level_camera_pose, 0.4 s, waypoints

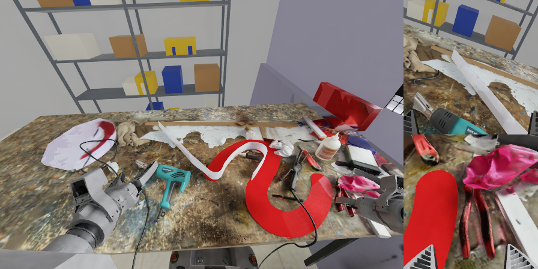R 529 550 262, 29 82 50, 87 0 -50, 75. L -231 405 328, 1 37 93, 94 -31 11, 119. Base. Camera 629, -2 62 79, 100 3 0
R632637316529582550587500450075 L442601332501537593594469511119 B500500500

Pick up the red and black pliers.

R634638316529582550587500450074
